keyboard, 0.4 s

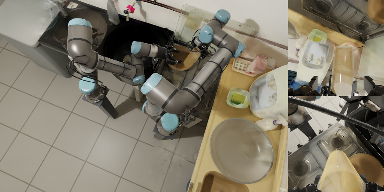R 339 1023 600, -18 97 -13, -51 2 86, 72. L 237 1025 584, 96 28 -5, -3 26 96, 88. Camera 1369, 0 96 29, 100 0 0

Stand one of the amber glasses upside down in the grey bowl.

R> a1 x40
